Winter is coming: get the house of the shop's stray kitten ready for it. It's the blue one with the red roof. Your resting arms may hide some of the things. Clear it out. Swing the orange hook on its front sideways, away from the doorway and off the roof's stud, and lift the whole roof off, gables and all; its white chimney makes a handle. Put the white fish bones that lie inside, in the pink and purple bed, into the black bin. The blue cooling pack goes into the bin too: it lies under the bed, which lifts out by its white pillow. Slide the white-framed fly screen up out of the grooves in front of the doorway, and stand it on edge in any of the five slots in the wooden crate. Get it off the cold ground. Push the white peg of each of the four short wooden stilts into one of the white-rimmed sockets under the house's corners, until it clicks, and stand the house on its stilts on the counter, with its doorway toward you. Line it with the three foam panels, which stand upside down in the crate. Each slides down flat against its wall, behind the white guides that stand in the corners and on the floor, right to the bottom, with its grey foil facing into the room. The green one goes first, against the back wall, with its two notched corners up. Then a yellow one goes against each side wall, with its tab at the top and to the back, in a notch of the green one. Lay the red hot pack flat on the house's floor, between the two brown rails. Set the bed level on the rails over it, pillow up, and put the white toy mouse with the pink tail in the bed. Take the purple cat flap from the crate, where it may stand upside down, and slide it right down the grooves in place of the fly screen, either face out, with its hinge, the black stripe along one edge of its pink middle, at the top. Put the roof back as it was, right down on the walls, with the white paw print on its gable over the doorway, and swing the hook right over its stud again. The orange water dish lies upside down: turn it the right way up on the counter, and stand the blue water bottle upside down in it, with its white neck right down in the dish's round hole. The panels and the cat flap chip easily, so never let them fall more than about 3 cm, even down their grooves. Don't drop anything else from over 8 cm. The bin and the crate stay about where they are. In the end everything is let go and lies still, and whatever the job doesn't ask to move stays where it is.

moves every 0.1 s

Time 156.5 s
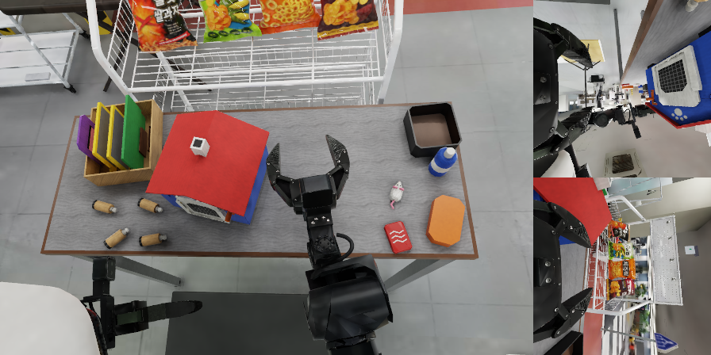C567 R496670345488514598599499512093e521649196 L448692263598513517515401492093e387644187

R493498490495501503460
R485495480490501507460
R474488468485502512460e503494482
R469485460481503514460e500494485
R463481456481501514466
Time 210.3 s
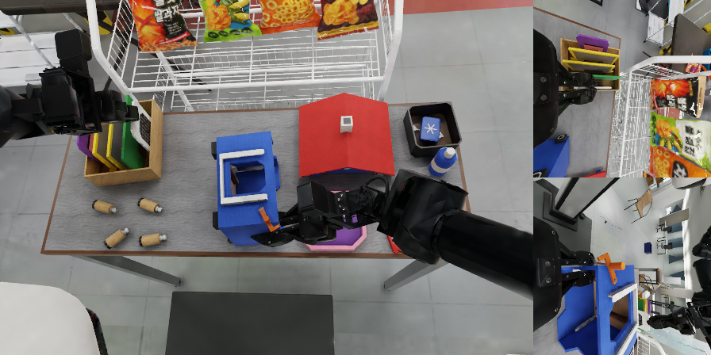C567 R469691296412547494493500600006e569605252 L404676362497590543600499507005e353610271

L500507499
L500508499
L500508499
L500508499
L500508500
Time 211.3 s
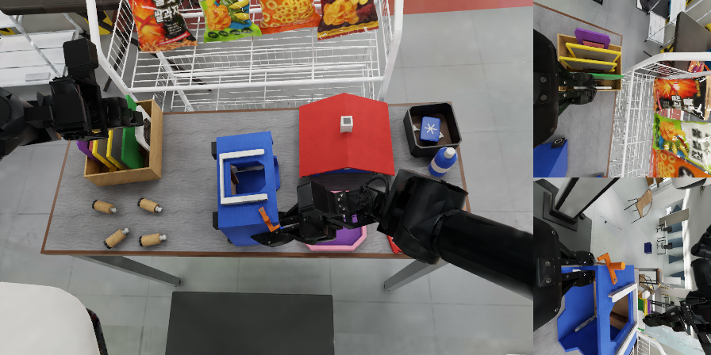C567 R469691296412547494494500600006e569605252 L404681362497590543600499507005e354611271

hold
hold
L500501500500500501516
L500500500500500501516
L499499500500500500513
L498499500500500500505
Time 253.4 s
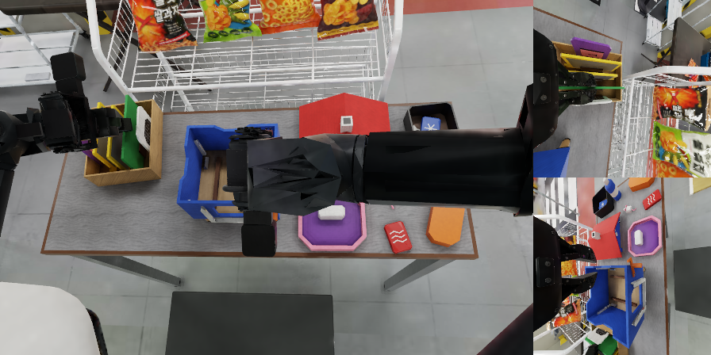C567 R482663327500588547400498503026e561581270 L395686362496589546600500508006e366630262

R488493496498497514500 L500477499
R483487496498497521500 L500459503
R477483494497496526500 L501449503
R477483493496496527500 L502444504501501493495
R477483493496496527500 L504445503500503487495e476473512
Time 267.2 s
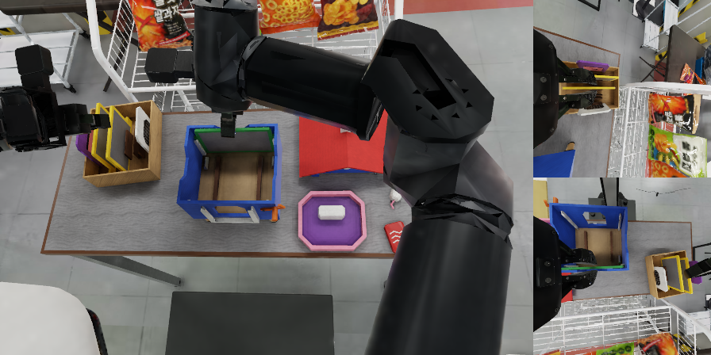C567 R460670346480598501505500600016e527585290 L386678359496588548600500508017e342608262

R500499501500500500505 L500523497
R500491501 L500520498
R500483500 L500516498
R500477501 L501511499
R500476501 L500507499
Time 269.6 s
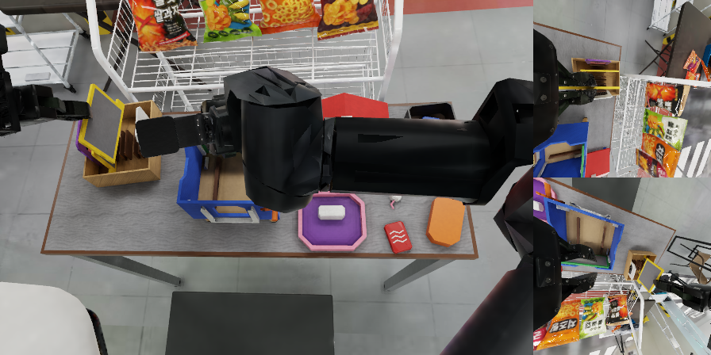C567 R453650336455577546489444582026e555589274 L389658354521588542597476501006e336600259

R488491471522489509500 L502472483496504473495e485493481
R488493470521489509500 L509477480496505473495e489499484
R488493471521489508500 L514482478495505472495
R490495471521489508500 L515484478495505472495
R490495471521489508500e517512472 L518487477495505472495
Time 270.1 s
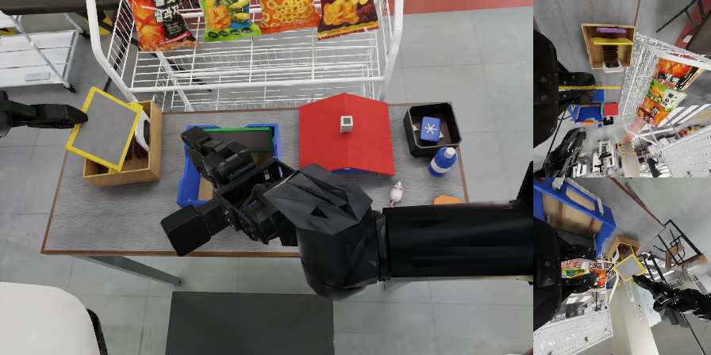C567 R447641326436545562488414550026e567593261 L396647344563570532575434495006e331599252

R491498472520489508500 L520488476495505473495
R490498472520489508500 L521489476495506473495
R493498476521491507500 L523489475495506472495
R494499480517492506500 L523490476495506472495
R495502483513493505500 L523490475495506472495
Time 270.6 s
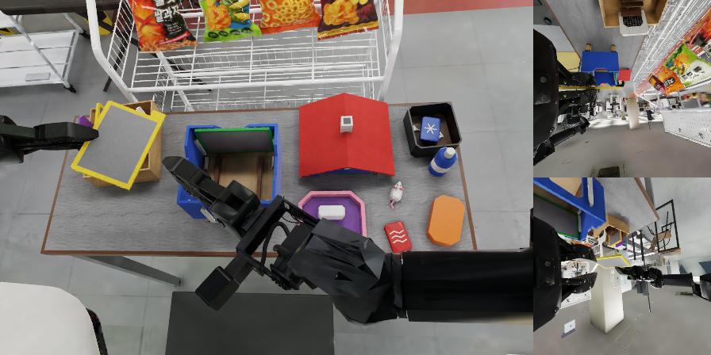C567 R442635313419506558498400507026e571598253 L410639329595525517526404496006e335608251

R498501490509496503500 L519491481495505476495e509514501
R498504493505498501500 L515493484496504480495e505507501
R498502496 L510497489498503489495
R499503498 L507499493498502494495
L503498497499501497495
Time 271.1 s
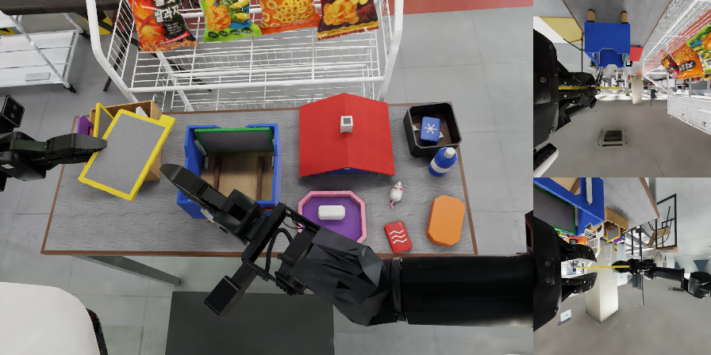C567 R442635311418500557500400500026e571600253 L416635323599501510501400500006e338613252

Le497497499
Le497496499
hold
hold
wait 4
R496500503
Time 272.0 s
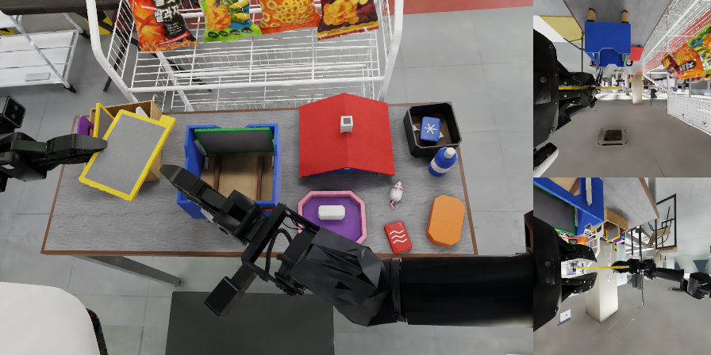C567 R441635311417500556500400500026e570600253 L416635323599500510500400500006e338612252

R492499506499500501500
R488499509
R485499511
R486499510
R489499509
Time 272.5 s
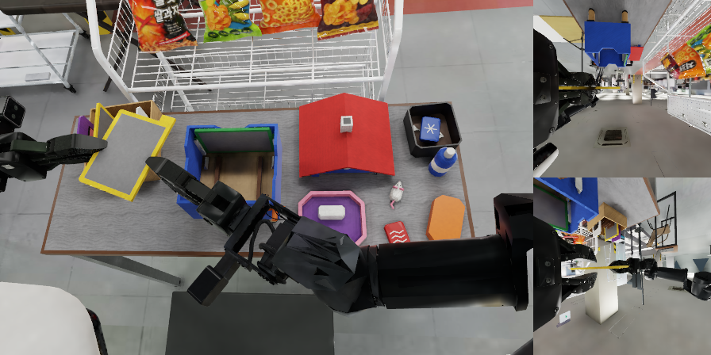C567 R435635314417500556501400501026e566602258 L416635323599500510500400500006e338612252

R494499506
R497499504
R498500503
R499500502
R500499501500500500474
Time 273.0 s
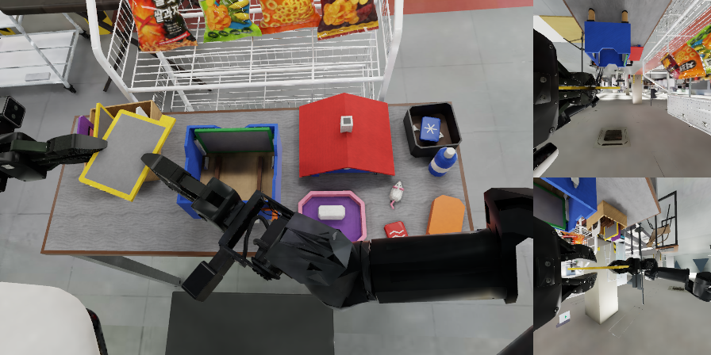C567 R433635316417500556501400501026e564603260 L416635323599500510500400500006e337612252

R500499501500500500474
R500499501500500500483
R500500501500500500495
R500500501500500500495
R500500501500500500495
L500500500500500499514
L499500500500500499513
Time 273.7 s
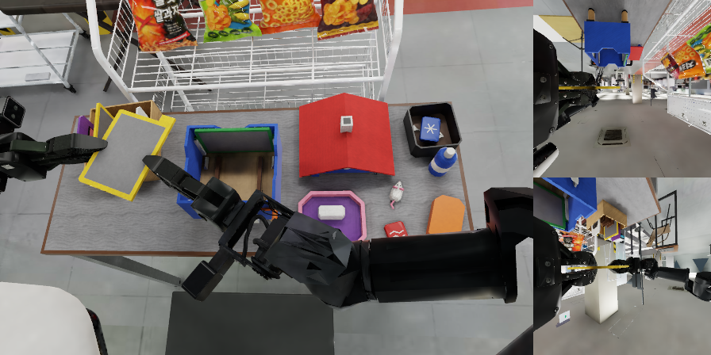C567 R433635316417499556501400500006e564603260 L416635323599500510500400500010e337612252

L499500500500500500510
Le494490499
L489502499e491486499
L478504496
R506500501498499494495 L472510504501498508500
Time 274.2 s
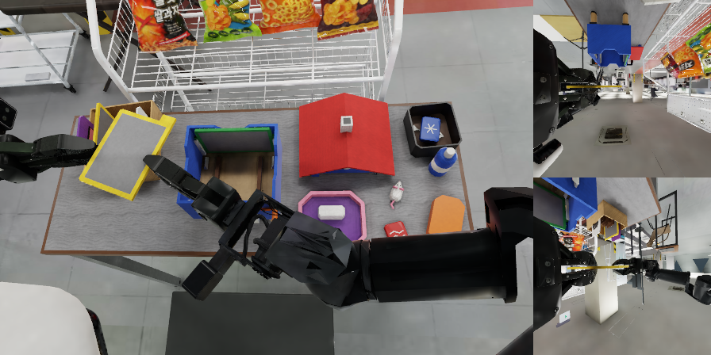C567 R434636316417502556499400501006e565602260 L410636323599501510501400500017e335607251

R513501503497498487495 L470515511502496514500
R522498506497497481495 L473519520504494522500
R526498506496495476495 L478525525505493528500e488476498
R528495508496495475495 L482523525505494528500e490477498
R528493509496495475495 L482526523504494528500
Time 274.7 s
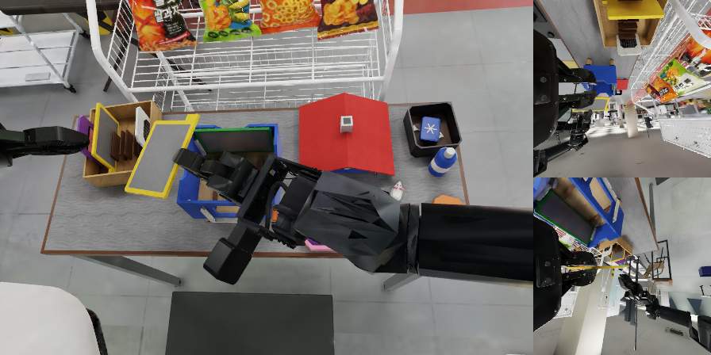C567 R446639318422542547458410510006e572587255 L398648334588542522544410496017e330598250

R528493509496495474495 L482524524505494527500
R529494512497496474495 L482525523504494528500
R529494513497496475495e495482509 L482524524504494528500
R528495511496495475495e491484515 L483523524505494528500
R527495512496495475495 L484524524505494528500
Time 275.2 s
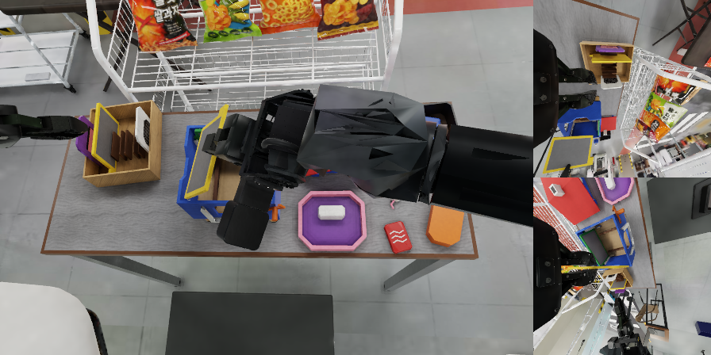C567 R462640321449579534419442512006e570575259 L387661347551578537584446499017e330596251

R527496512496495474495 L487524523504495527500
R528497512496495474495 L486525524504495527500
R528498511496496474495 L485524524505495527500
R528500510495496474495 L489520519504496523500
R527500509494495475495 L493517516503496519500
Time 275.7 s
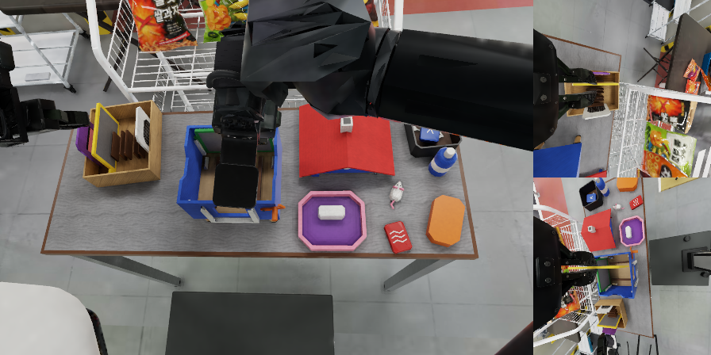C567 R477640324491597522401489507006e558566272 L378673359506589546599490506017e336600259

R518505508497497484495e481497516 L495511511502497512500
R509510506499500493495e492506508 L498508506501499507500
R503511500 L495503504501499504500
R500507500 L499501501
R500505501
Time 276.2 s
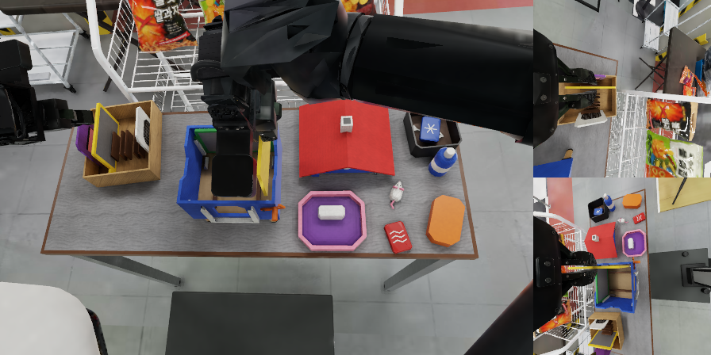C567 R480643326501598520400500506006e554565276 L377675361497588547600499508017e339602261

R500503500 Le502505500
Le502505500
hold
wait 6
R501501500
R502501501501499500495
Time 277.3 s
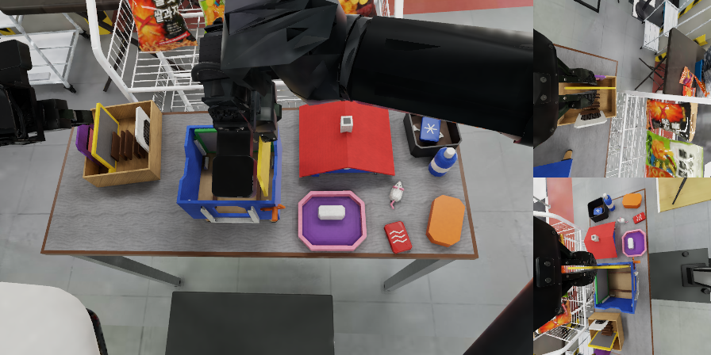C567 R480644326501598520400500506006e554566276 L377675361497588547600500508017e339603261

R502504500
R501506499
R501507499
R501507500
R503506499
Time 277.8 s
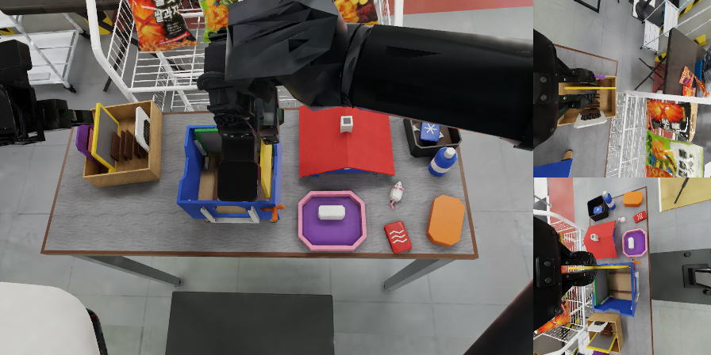C567 R481647326501598521400500505006e554567276 L377675361497588547600500508017e339603261

R505504497
R505503497
R502504498
R501506498
R501505499
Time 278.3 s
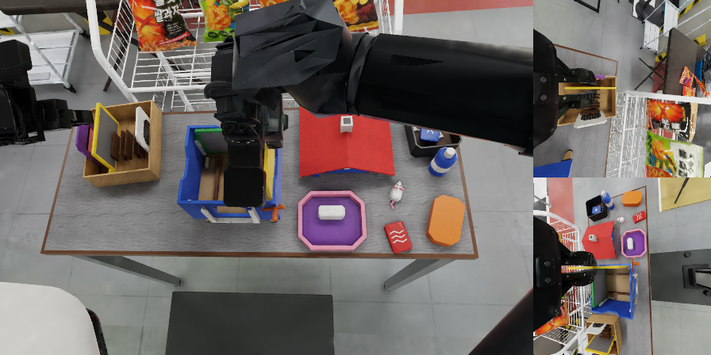C567 R482649325501598521400500505006e555568275 L377675361497588547600500508017e339603261

R501505499
R501506499
R501505498
R501505499
R500506500
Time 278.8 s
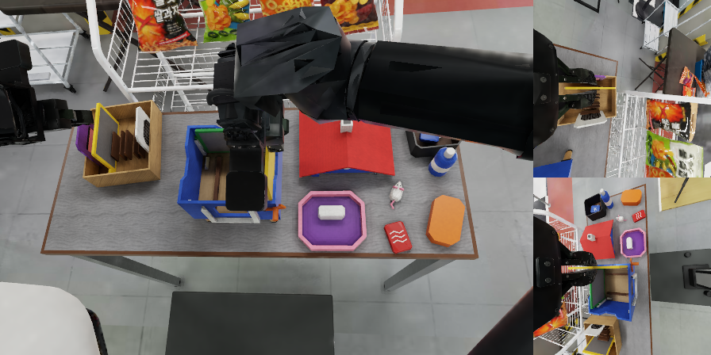C567 R482651325501598521400500505006e555569275 L377675361497588547600500508017e339603261

R501506500
R500506500
R500507500
R500506500
R501506500
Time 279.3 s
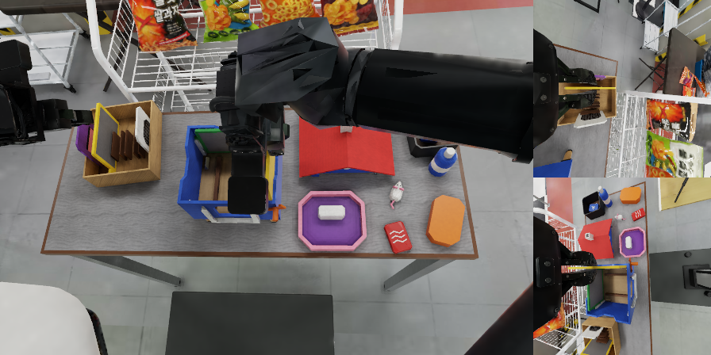C567 R482654325501598521400500505006e555570275 L377675361497588547600500508017e339603261

R500506501
R500506501
R500506501
R501507501
R501505500
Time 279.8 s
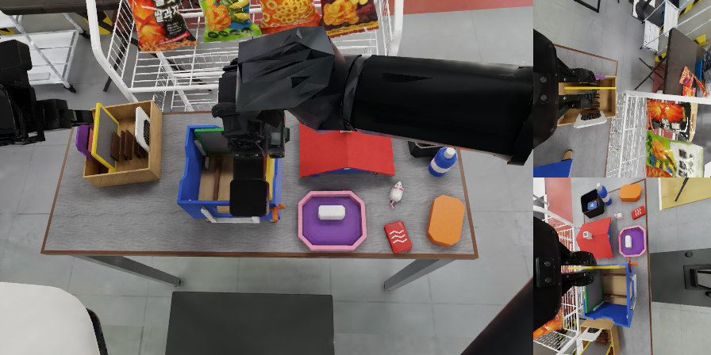C567 R482657325501598521400500505006e555571276 L377675361497588547600500508017e339603261

R501505500
R500507501
R500506500
R501506500
R500507501
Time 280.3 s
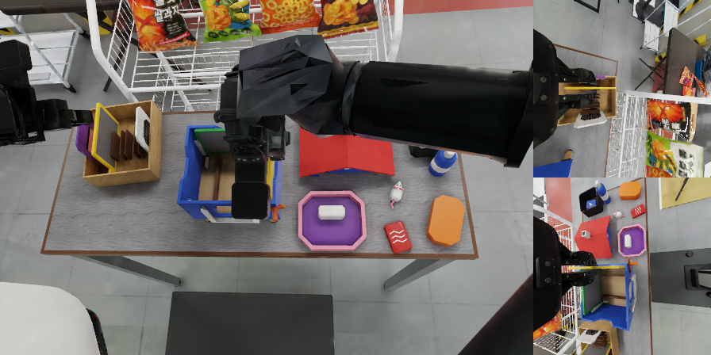C567 R482660325501598521400500505006e555572276 L377675361497588547600500508017e339603261

R500506501
R501505501
R501506501
R501506500
R500506500
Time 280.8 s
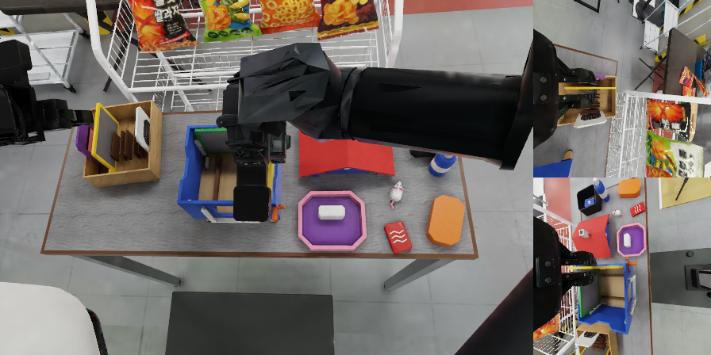C567 R482663325501598521400500505006e554574277 L377675361497588547600500508017e339603261

R500507501
R501506501
R501506501
R501506501
R501506500e500508500
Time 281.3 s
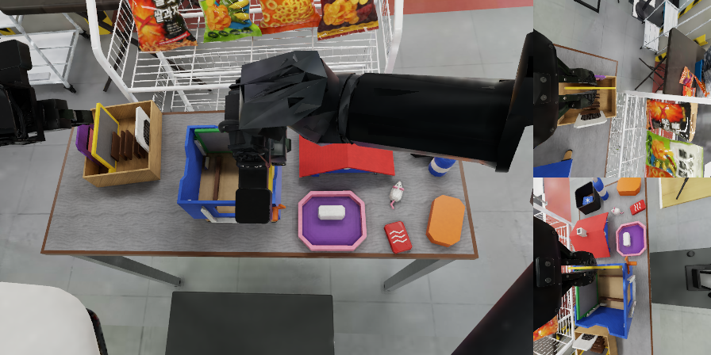C567 R482666325501598521400500505006e554575277 L377675361497588547600500508017e339603261

R500506501e500508500
R500506501
R501505501
R500505501
R501507501
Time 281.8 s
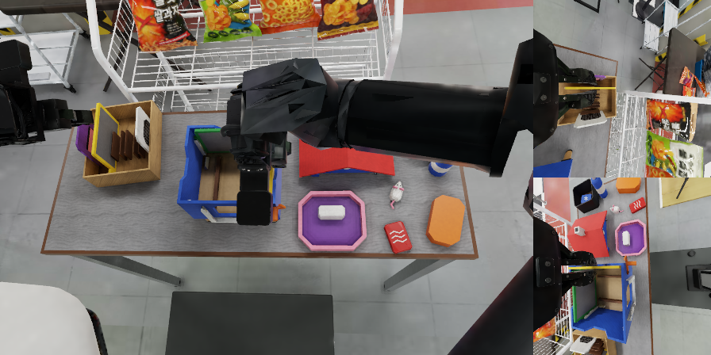C567 R482669325501598521400500505006e554578277 L377675361497588547600500508017e339603261

R501506500
R501503500
hold
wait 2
R500500501500500500514 L500506500
R500499500500500500514 L500512501
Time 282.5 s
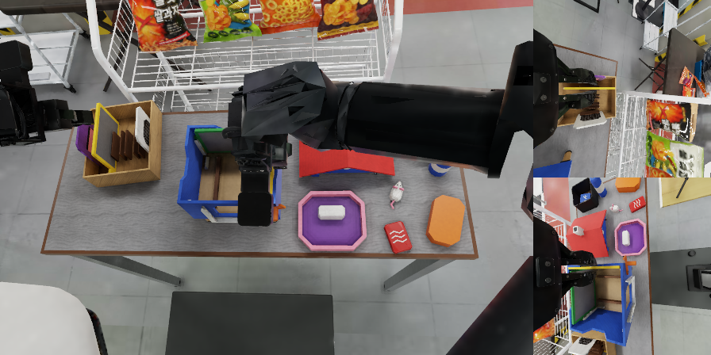C567 R482670325501598521400500505011e553578277 L377676362496588548600500508017e339604261

R500499500500500500511 L501519500
R500499500500500500505 L501522498
R500491500 L501520497
R500483500 L501517498
R499477501 L501511499
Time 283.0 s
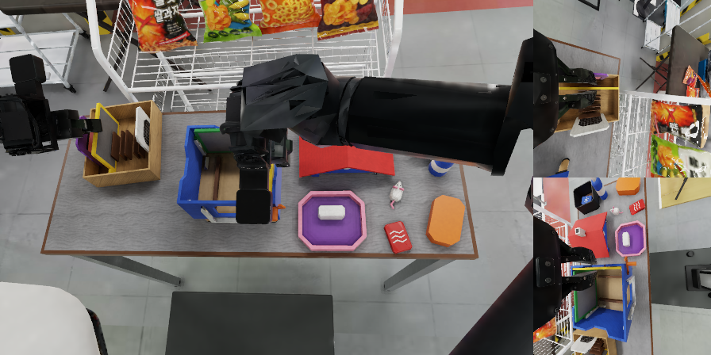C567 R482667325501598520400500505018e554577277 L377685362496588547600500508017e341606261

R500476501 L501507499
R500482501 L500503500
R499488501 L501502500
R499494500 L500502500499500500483
R500496500 L501502500499500500483
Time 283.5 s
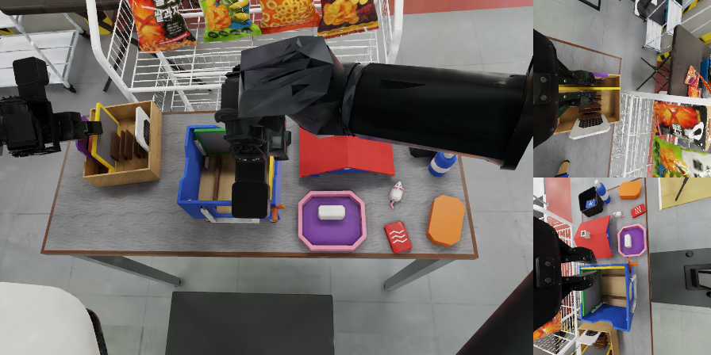C567 R482661325501598521400500505018e555574276 L377687362496588547600500508008e341607261

R500498500 L501500501500500500489
L500500500500500500495
L500500500500500500495
L500500500500500500495
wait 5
R496497500494503504508 L500488500
R491495499489505508508 L500476500
R486492504485509512506 L499458503
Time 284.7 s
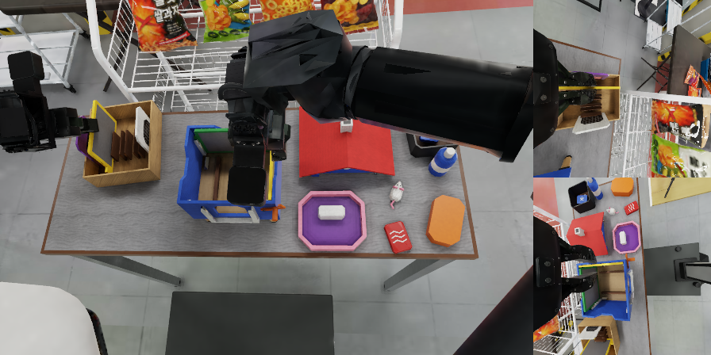C567 R479658324493599509401492511025e553574277 L377681361496589546600500508006e340605261

R482491503481512515500 L499448503
R482490506480513516500 L505448498505504497495
R482491505479513516500 L511455492509509495495
R483492505479513516500 L517467481513516492495
R483493504479513516500 L523473475516520490495
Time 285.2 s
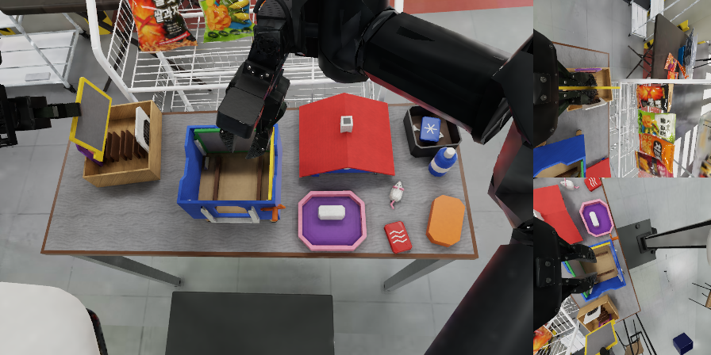C567 R468652324462589475412473539026e547580281 L384658357515580558599489489006e330596251

R483494504479513516500 L521477469516521491495e471483450
R482494503479512516500 L523478468516522490495e476477452
R482494503478512516500 L523479468516522490495
R482494502478512516500 L522482467515521491495
R482494502478513516500 L523483466515521491495
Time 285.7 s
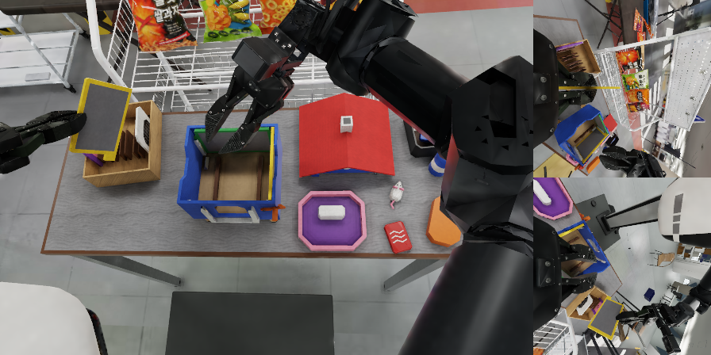C567 R459646325433561457431470565026e541592283 L397644344551554567585482450006e320584231

R481494502478513516500 L524484466515522491495
R481494501478512516500 L524485466514522490495
R481494500478511516500 L523483468514521490495
R481494500478511516500 L522483469515521490495
R481493499478512516500e500530486 L524481470516521489495
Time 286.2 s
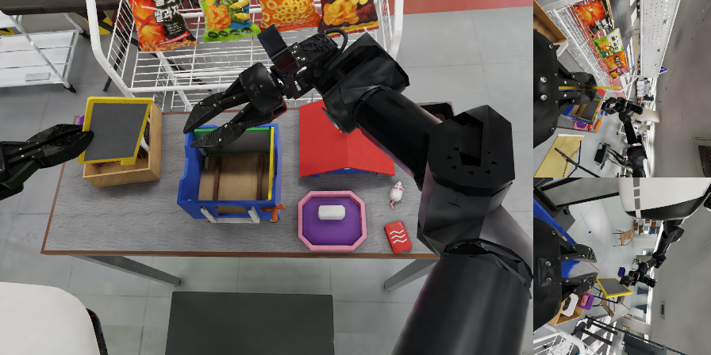C567 R447639326410515460458486590026e538606280 L412630326586519547549491413006e319582227

R483494498481510514500e502526486 L521485476513517491495
R487494498484507512500 L517488481510514493495
R491497499490505507500 L511491488507509495495
R494499499494503504500 L506495494504505497495
R498500499497501502500 L503498496502503499495
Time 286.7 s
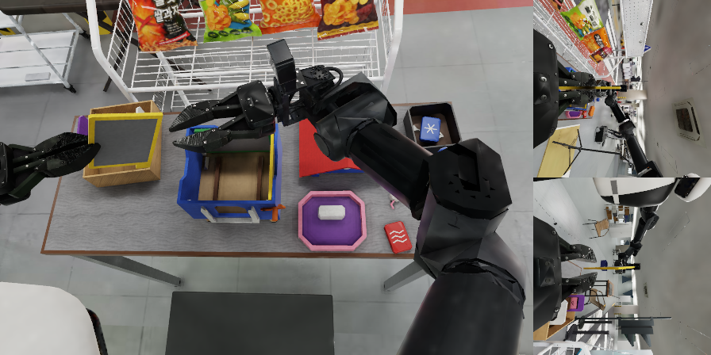C567 R442637326405494469469499595026e539613275 L419625319595504532532500405006e321590229

R499502499
hold
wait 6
R495499499
R490497498
R485496495
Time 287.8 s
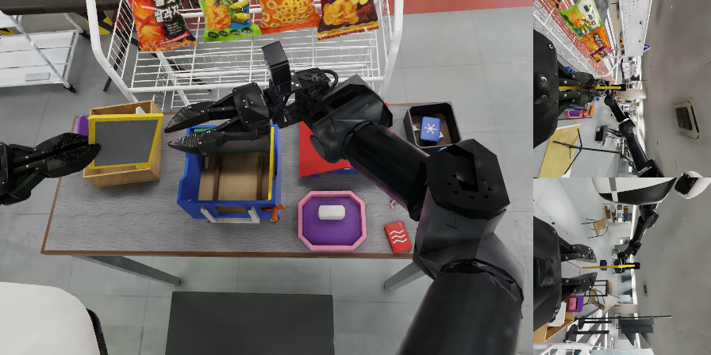C567 R440637326405493470470501595026e539614275 L419625318595504531531500405006e321590229

R482497494
R484498494
R488499495
R493500497
R495500497
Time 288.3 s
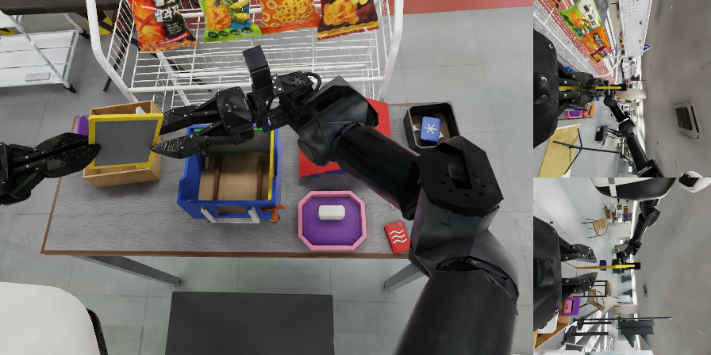C567 R433635323405493469469500595026e538614276 L419625318595504531531500405006e321590229

R497500498
hold
R500500500500499500474
R500501500500499500474
R500500501500500500483
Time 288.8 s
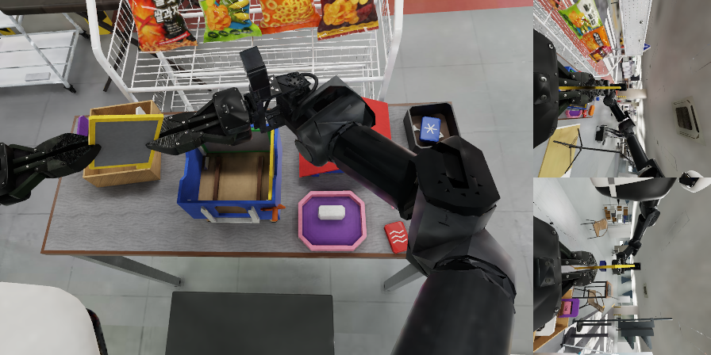C567 R432635323405493469468500595006e537614276 L419625318595504531531500405006e321590229

R500500501500500500495
R500500501500500500495
R500500500500500500495
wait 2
L500500500500500500514
L500500500500500500513
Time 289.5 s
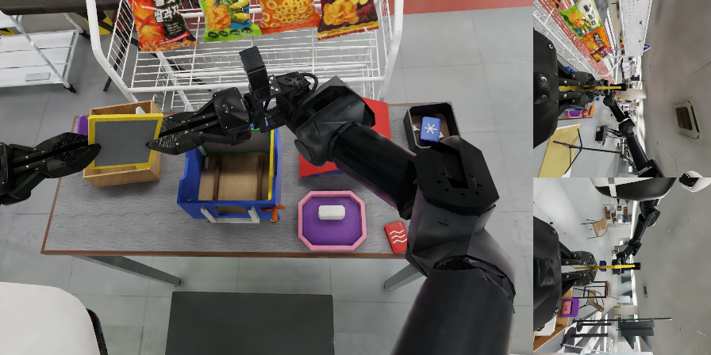C567 R432635323405493469468500595006e537614276 L419625318595504531531500405010e321590229

L499500500500500500510
hold
L489500496
L479500493
R502500501505498496495 L470511500495494503500
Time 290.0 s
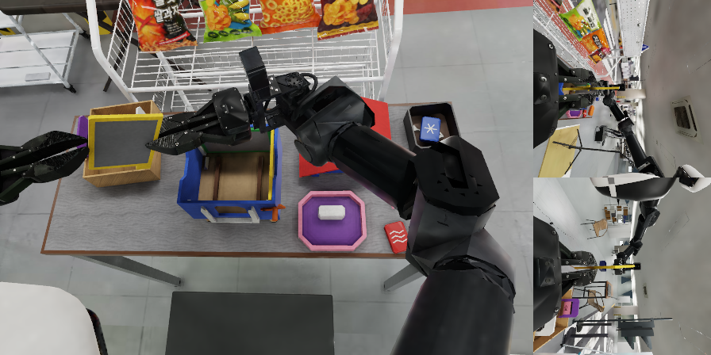C567 R432636323406494468468500595006e537613277 L413624318594504533533500406017e320586227

R502499501510496492495 L466519507490489506500
R502496504517494488495 L469526515486484509500
R503496503521492485495 L473532523483481511500
R503493504522491484495 L476532523483480511500
R503494504522491483495 L476528526484479512500
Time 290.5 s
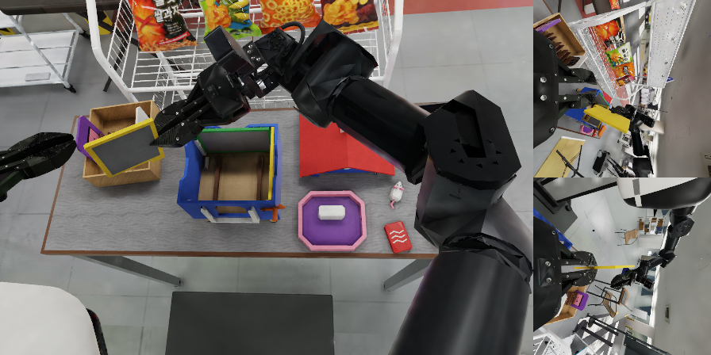C567 R434636323412525460455481587006e537602282 L399638328578528555561486422017e319575224

R502494503522491483495 L477528525484480512500
R502493503522491484495 L477526526484480511500
R502493503522491484495 L478525528484480510500
R501494502521491484495 L480523529485480510500
R501494502521490484495e496474504 L479522531486479510500
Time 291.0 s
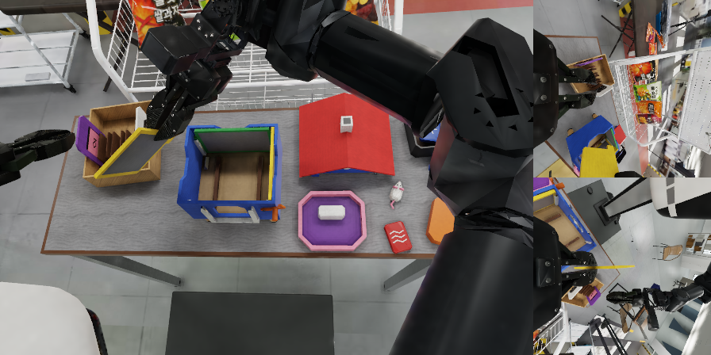C567 R436635325433565466434467568006e537584286 L384656341542563565589483458017e319581229

R502495502522490483495e496475503 L480522531486480509500
R500493501522491484495 L480523531485480509500
R500494501522490484495 L480523532485479510500e533545549
R501497501521490484495 L486519527488483508500e532532544
R502498501521491484495 L491516522490486505500
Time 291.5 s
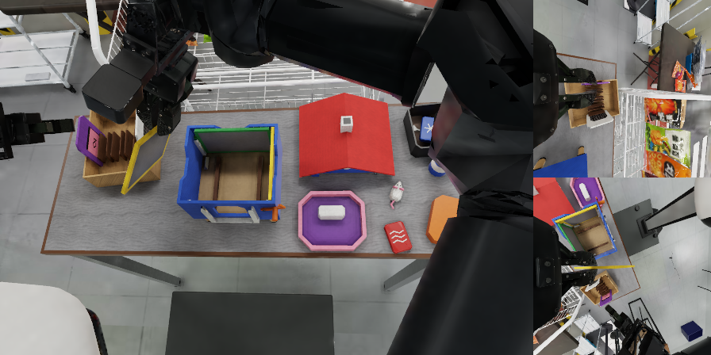C567 R438634327464593492413470539006e533569288 L370670356502586552600497501017e332604250

R502500501522491483495 L491511514493491504500
R501502500522490483495 L497507508496495502500
R502505499521490483495 L497503504498498501500
R503509500521490483495 L500503501
R502513500520490483495e481492503 L500501499
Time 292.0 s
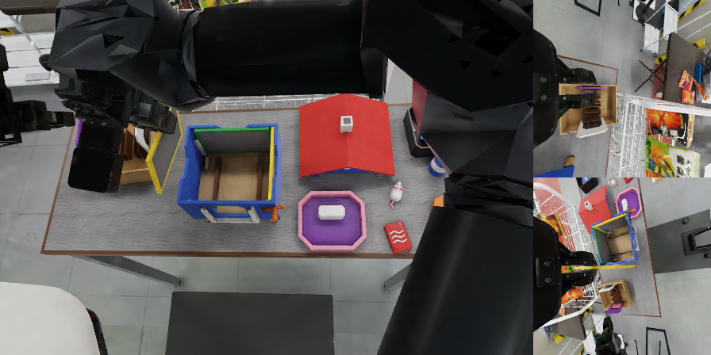C567 R440637330492596528402488514006e526559288 L368672360496588547600500508017e338606257

R502515499519491483495e479497504 L501502499
R500516497512494490495 L501502499
R500516496506496495495 L501502499
R501511500503499498495 L501502499
R500509498 L500502499
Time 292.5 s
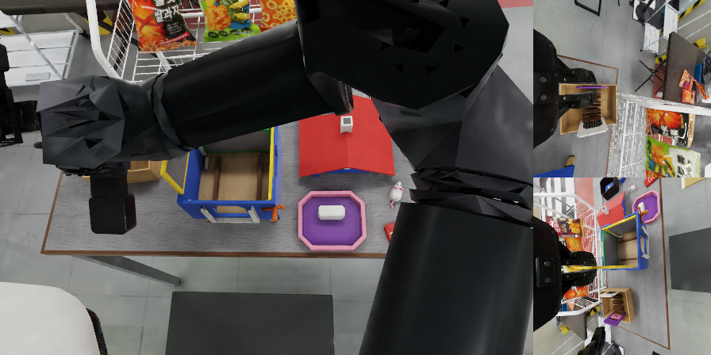C567 R440643330502590544400500506006e520559289 L368673359496588547600500508017e338606257

R499504500 L500501499
R499502500
hold
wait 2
R499501499
R500501499500499500495
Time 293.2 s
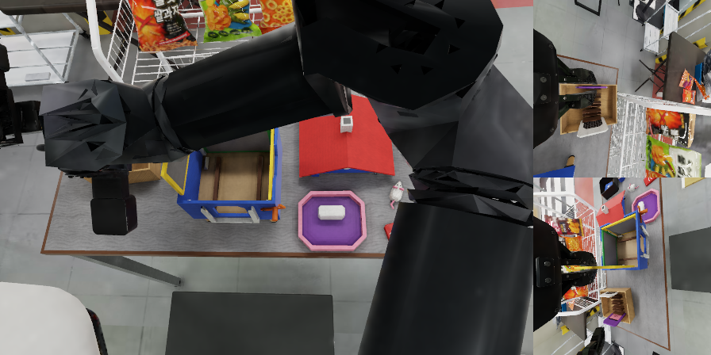C567 R440644330502590544400500506006e520559289 L369673359497588547600500508017e338606257

R500504499
R500506499
R500507499
R500507499
R498506498e500512503
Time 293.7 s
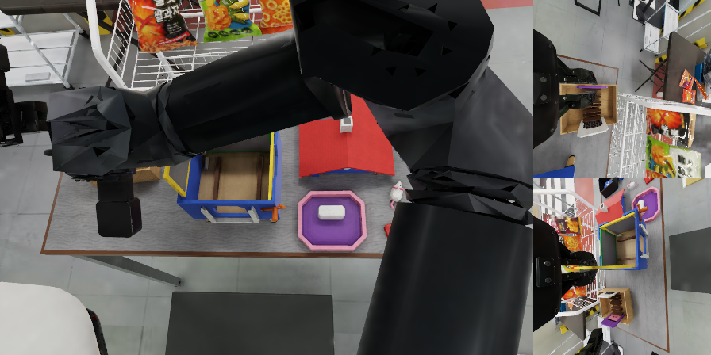C567 R440646330502590544400500505006e520560290 L369673359497588547600500508017e338606257

R495505497e498513503
R494504497
R497504499
R499505499
R499504499
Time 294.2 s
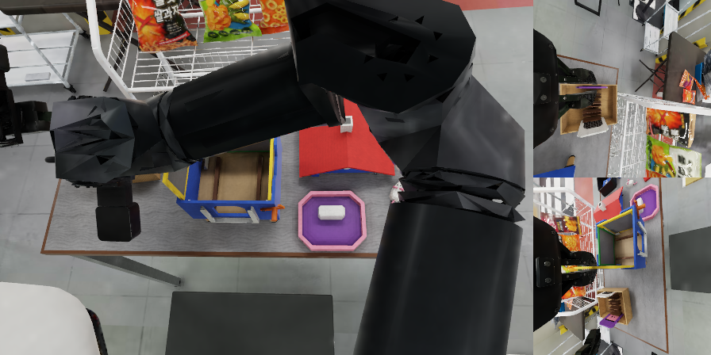C567 R439649329502590544400500505006e519565291 L369673359497588547600500508017e338606257

R499505498
R499506498e501511501
R500505497e502511501
R499505497
R499505499
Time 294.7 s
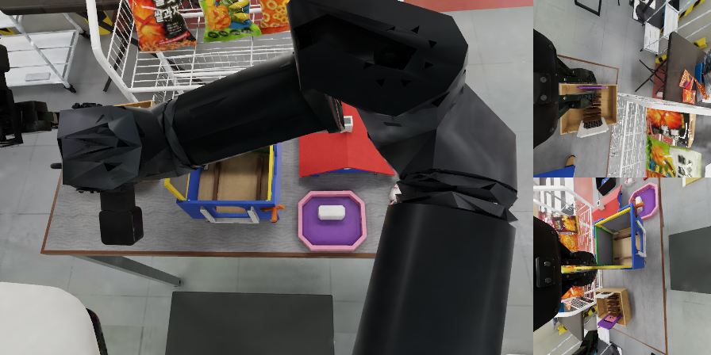C567 R439651328502590544400500505006e519568291 L369673359497588547600500508017e338606257

R500505500
R500506500
R500507500
R500506500e501511501
R500506500e502513501
